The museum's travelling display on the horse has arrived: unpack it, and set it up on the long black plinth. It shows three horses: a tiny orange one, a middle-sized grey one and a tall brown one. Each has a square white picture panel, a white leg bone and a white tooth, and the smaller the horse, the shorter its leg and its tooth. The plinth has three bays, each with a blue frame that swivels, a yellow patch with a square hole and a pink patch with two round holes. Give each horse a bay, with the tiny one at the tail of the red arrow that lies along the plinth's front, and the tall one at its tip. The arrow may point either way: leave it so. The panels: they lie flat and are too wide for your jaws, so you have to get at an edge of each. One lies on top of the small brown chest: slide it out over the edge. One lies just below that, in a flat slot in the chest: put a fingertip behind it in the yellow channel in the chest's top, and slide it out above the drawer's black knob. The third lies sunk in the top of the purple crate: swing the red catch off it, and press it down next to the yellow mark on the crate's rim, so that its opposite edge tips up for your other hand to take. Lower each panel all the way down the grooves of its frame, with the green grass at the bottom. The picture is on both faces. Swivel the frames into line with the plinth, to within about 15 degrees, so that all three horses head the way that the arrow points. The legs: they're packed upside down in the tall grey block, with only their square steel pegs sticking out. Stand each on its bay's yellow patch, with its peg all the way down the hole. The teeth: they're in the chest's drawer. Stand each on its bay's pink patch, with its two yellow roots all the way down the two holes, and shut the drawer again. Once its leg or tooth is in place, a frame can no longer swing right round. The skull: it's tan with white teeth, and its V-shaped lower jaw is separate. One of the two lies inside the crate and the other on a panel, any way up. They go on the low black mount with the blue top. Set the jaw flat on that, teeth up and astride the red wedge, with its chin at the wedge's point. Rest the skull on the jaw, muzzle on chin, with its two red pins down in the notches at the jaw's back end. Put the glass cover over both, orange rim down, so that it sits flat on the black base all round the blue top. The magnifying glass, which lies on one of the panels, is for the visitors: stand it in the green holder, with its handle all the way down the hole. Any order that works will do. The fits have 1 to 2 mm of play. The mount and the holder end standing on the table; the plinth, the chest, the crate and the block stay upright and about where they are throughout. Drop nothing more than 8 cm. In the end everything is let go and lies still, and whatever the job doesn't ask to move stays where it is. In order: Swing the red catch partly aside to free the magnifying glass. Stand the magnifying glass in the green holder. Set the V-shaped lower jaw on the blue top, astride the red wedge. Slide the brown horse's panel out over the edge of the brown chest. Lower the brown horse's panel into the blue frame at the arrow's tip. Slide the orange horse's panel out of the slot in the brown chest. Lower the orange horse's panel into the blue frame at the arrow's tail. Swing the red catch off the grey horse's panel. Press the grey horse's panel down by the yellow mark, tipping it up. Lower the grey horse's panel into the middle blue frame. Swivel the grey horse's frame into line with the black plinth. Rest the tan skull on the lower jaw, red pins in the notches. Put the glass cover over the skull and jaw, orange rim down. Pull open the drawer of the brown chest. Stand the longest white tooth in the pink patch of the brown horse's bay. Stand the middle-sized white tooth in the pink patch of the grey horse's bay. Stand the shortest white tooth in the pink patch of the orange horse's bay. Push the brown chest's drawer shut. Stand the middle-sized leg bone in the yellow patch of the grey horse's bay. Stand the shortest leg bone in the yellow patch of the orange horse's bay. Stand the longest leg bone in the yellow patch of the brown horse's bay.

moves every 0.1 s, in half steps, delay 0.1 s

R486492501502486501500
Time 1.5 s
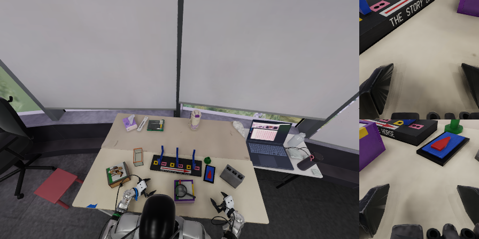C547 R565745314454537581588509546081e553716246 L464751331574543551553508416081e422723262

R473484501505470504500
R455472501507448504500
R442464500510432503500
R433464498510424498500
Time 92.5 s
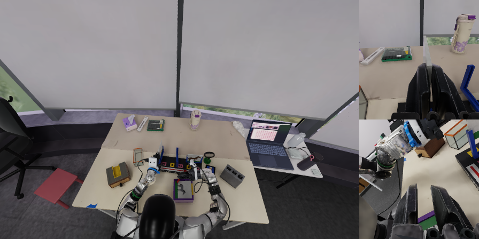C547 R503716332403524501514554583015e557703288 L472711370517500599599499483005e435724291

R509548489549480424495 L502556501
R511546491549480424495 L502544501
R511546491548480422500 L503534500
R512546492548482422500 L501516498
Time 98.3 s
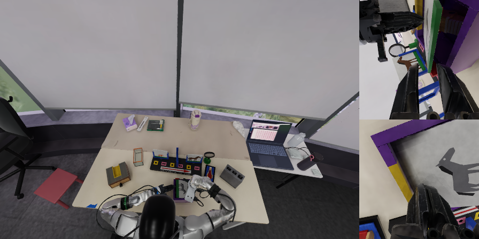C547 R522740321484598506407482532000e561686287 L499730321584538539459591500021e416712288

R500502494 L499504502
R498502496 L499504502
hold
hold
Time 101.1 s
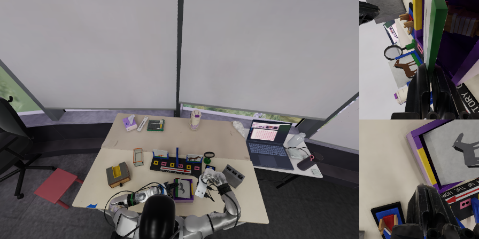C547 R533725319471595494413477544000e563680283 L505730325581542540454589500005e422715293

R464466509449544557500 L448416521522486458496
R463466510449544557500 L445420524531484445496
R463466510448544558507 L439424532539480442496
R464466511448546558507 L436420535545480444496
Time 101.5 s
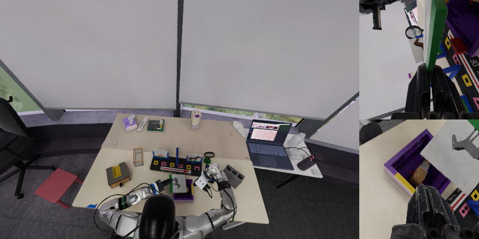C547 R527721320442578478434470568000e561683287 L496720328584522549472596505005e415711287

R464466511446544557508 L429422537548478449496
R463466513446544557506 L424424537550476453496
R463464516446544557508 L422426536551474462496
R463462516448544558506 L421428535551474468496
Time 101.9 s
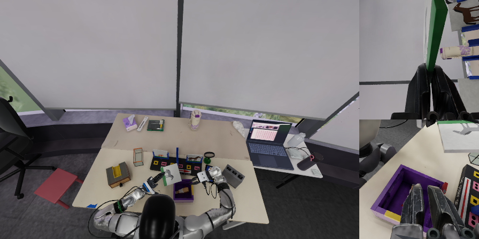C547 R519716321411540478469482593009e561687287 L483705335576476561503594533005e412711279

R463462516449542557509 L434440528542480475496
R464462514449542557506 L445454521534484482496
R463462516448542555508 L468476512519490490496
R464462514448542555506 L485488505510496495496
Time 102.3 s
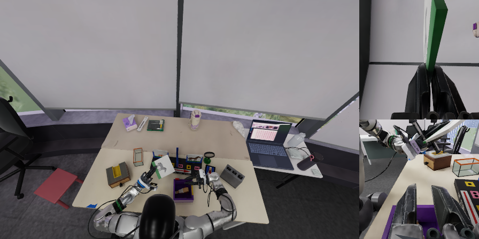C547 R512711323400502497497509600019e563690283 L473696340564452561510583555005e412711278

R464464514449540557509 L494494500
R466464513449540557507 L496494499
R467464514449540557505 L497496500
R466464513449540557500 L497496500
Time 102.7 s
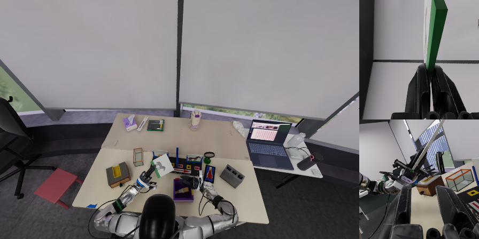C547 R505706326408472528513544589029e564694279 L472695340562450560510582557005e412711278

R467466514451540555500e496550473
R467466511453540555500e488566474
R474460509468532544500
R480458504481524531500
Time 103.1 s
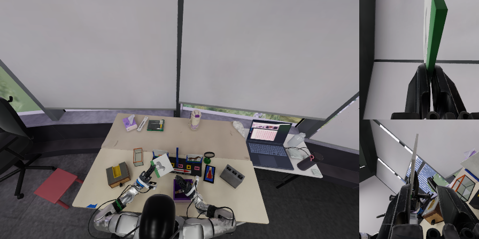C547 R500705328429461559513575565030e563701275 L472694340562450560511581557005e412711278

R490474499491512516500
R495484496498504506500
R497492495
R497492492
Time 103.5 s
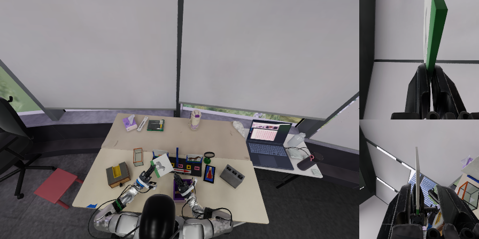C547 R498701330442459570509582556030e561707274 L471694340562450560511581557005e412711278

R497492492
R497492492
R497494495
R500496497
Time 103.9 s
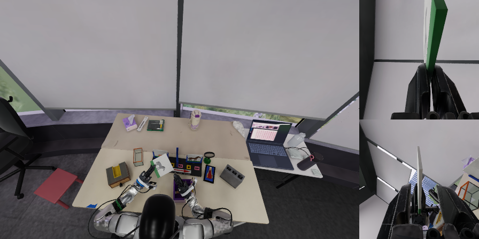C547 R498700329442459570509582556030e561706274 L471694340562450560511581557005e412711278

hold
Re498506493
Re497508495
hold
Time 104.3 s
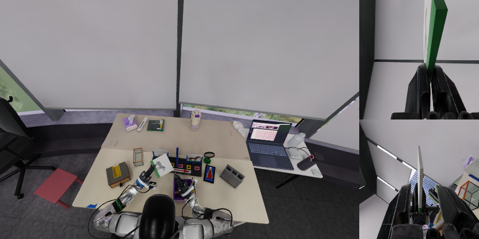C547 R498700329441459570509582557030e561706274 L471694340562450560511581557005e412711278

hold
hold
hold
R487490518500502500493
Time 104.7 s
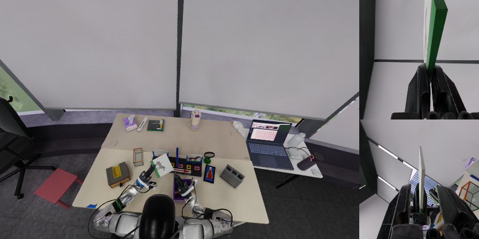C547 R498699329441458569509582557030e560707274 L471694340562450560511581557005e412711278

R473478535502504501493
R467472542
R469478542
R482488527e484516513
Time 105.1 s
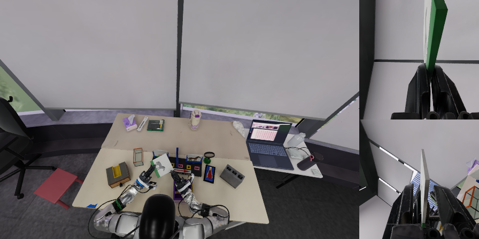C547 R493695334442457569509581558024e558710279 L471694340562450560511581557005e412711278

R494496513e493512499
R502498504500500500476
R502496501501500498476
R502498501500500500490
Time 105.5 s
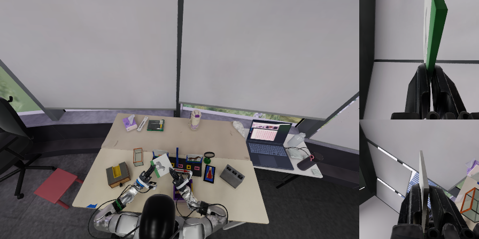C547 R491695337442458570509582557011e556711280 L471694340562450560511581557005e412711278

hold
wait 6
L500500500500500500515
L500500500500500500515
L500502500500498500511
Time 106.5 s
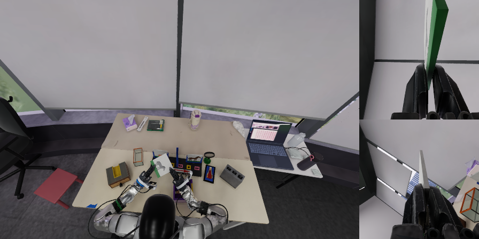C547 R492695337442458570509582557005e556711280 L471694340562449560511581557008e412711278

hold
hold
hold
hold
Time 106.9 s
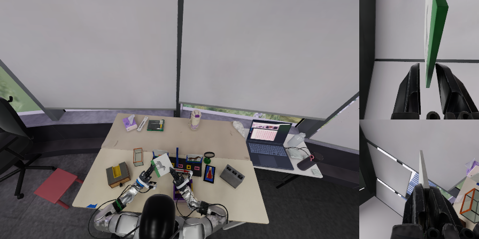C547 R492695337443458570509582557005e556711280 L471694341562449560511581558019e412711277

L485516484
L469528468
L458530459
L458524459503504500500
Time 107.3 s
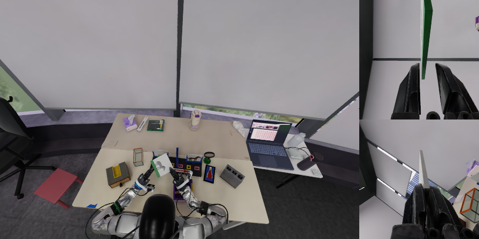C547 R492695337442458570509582557005e556711280 L469698338561451562510582556019e411711274

R507502504499508486496e506500487 L474514475
R516506509496516471496e514490483 L488504492
R530508517493528449496
R537508524490536434496
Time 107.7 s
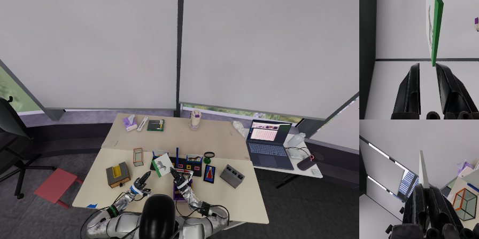C547 R493696338442467574523581554005e557710279 L464701333563450560511581557019e408707270

R532502533490540426496
R526498540490542426496
R521496552488544427496
R522500561487544426496
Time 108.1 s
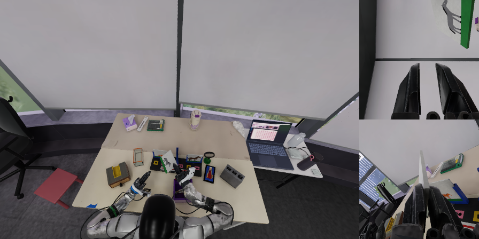C547 R498696343450492586562566542005e561700282 L464701333563450560511581557019e408707270

R523504575486544427496
R525514585483544430496
R529522593483544433496e445472571
R535522598484544436496e437476565
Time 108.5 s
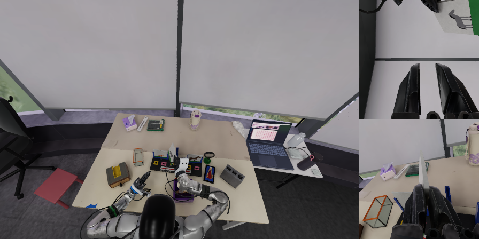C547 R499693357476514596594528520005e554691296 L464701333562450560511581557019e408707270

R533534575488534453496
R531538553492524469496
R522528527497514485496
R514508514500508494496
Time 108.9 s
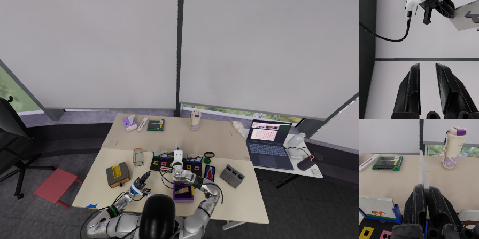C547 R502699368496524597600502504005e546690304 L464701333563450560511581557019e408707270

R510498506
R509496505
R506496505
R507496504
R507496504
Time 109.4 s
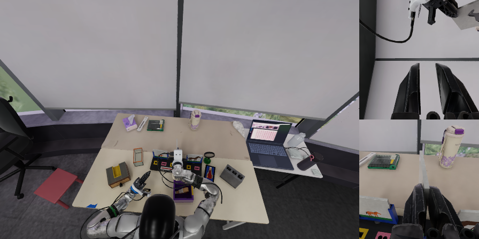C547 R503700369498525597600501502005e546690304 L464701333563450560511581557019e408707270

R503496503
R503496503
R502496501
R500496500
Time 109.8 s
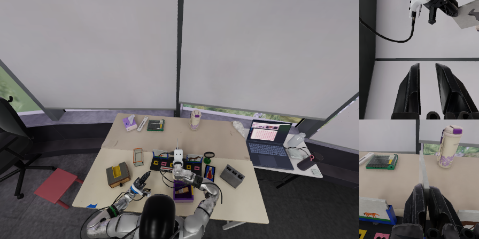C547 R503700369499525597600500501005e546690304 L464701333563450560511581557019e408707270

R500496500
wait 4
R498506499
R498510499
R500516497
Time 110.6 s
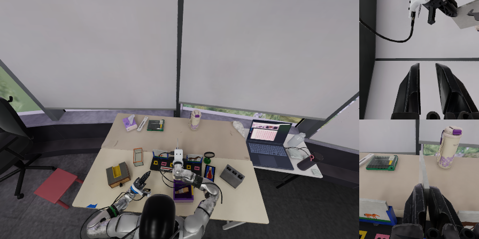C547 R503699369499524597600501501005e546690304 L464701333563450560511581557019e408707270

R500520497
R497522497
R497520500
R497520500501498498496
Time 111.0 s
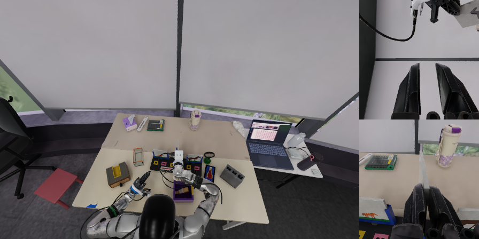C547 R504701369500524597600501500005e546691304 L464701333563450560511581557019e408707270

R497522500503500497496
R497522497505500497496
R500522494507500498496
R500514494
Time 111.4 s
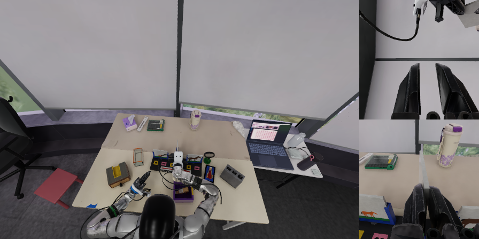C547 R503704369499522597600501500005e546693304 L464701333563450560511581557019e408707270

R498508496
R498506499
R498506499
R498506499
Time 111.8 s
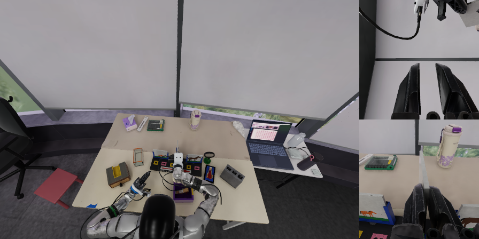C547 R503705368499520598600501500005e546695303 L464701333563450560511581557019e408707270

R498506499
R498506499
R498506499
R498504499
hold
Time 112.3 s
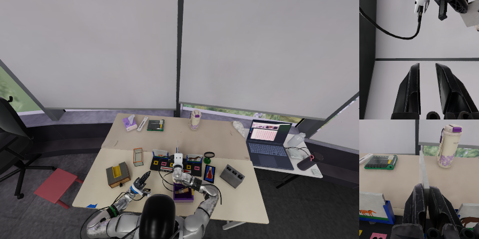C547 R503705368499520598600501500005e546695303 L464701333563450560511581557019e408707270

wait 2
R500508497506500500496
R500514494508500499496
R499518492513500500496
R498518490513498500496
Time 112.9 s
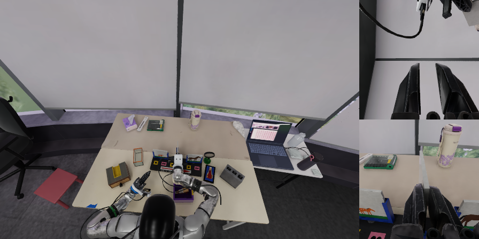C547 R503708368500518598600500500005e546697302 L464701333563450560511581557019e408707270

R498532493510498501496
R497546497
R497556500
R499556502
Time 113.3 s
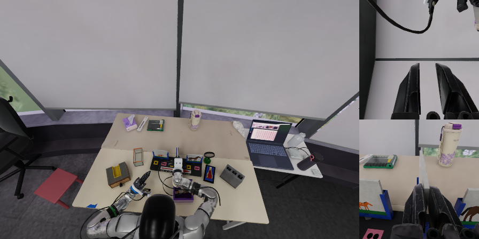C547 R503713367499513599600501500005e546702301 L464701333563450560511581557019e408707270

R499544502
R499532502
R500514500
R500506500
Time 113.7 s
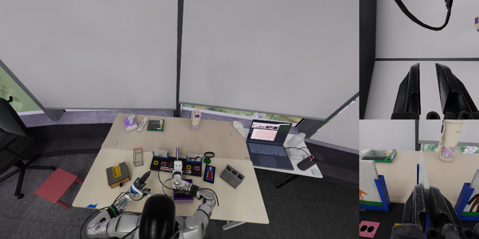C547 R503722367500513599600501500005e544707299 L464701333563450560511581557019e408707270

R500502500500500497526
R500502500498500499526
R498502499498500499518
R497502497
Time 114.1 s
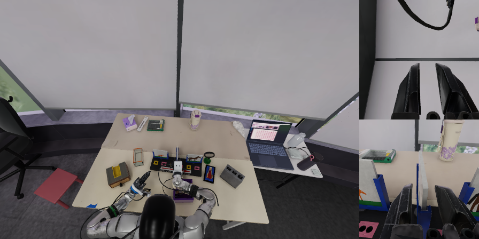C547 R503722367500512599600501500028e544707299 L464701333563450560511581557019e408707270

hold
hold
hold
R515500492500508500500
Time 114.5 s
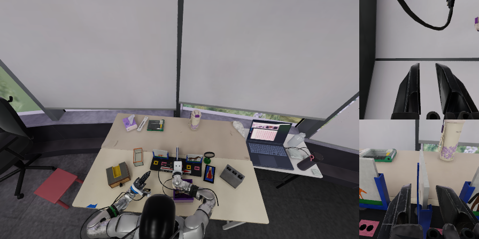C547 R503723367499513599600500501029e544707299 L464701333563450560511581557019e408707270

R531500482500516500500
R540500481500524500500
R541500485502530501500
R539500497502536501500e481524497
